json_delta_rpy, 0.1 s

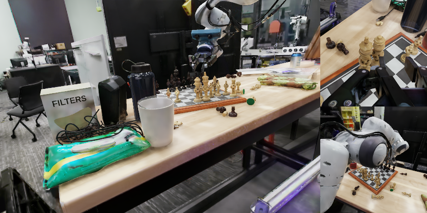R 553 -2 150, -45 73 -51, 84 54 4, 36. Camera -68 576 266, 82 -47 -32, -52 -85 -8

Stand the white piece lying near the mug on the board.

{"arm": {"position": {"x": -15.5, "y": -22.3, "z": -1.7}, "rotation": {"roll": -0.6, "pitch": 0.7, "yaw": -1.7}, "grip": 0.40}}
